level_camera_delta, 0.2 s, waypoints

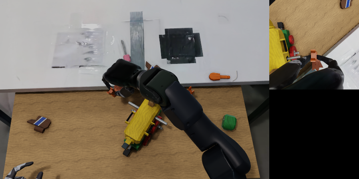R -64 811 368, -18 98 -7, -77 -9 63, 10, tips 0 107 168, 1 137 184, -13 98 116, -31 103 119, -51 105 116. L -273 828 138, 64 -29 71, -74 1 67, 33, tips 36 90 174, 37 140 185, 37 94 119, 53 96 115, 70 102 112. Camera 905, 0 91 42, 100 0 0

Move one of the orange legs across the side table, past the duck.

R467515482492496505490t500500500 L500500500500500500506t500501500i500500500l500500500
